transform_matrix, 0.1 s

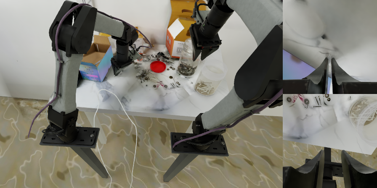R 261 -229 221, 33 6 -94, 18 -98 0, 28. L 361 124 13, 10 10 -99, -75 -64 -14, 5. Camera -217 -28 571, 62 2 -78, 5 -100 2
right matrix: 0.927 0.179 0.329 0.261 0.168 -0.984 0.061 -0.229 0.334 -0.001 -0.942 0.221; gripper: 0.028
left matrix: 0.648 -0.755 0.104 0.361 -0.762 -0.640 0.098 0.124 -0.007 -0.143 -0.990 0.013; gripper: 0.005

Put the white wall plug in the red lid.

right matrix: 0.927 0.179 0.329 0.261 0.168 -0.984 0.061 -0.229 0.335 -0.001 -0.942 0.221
left matrix: 0.650 -0.746 0.146 0.365 -0.758 -0.649 0.059 0.114 0.050 -0.149 -0.988 0.052; gripper: 0.000
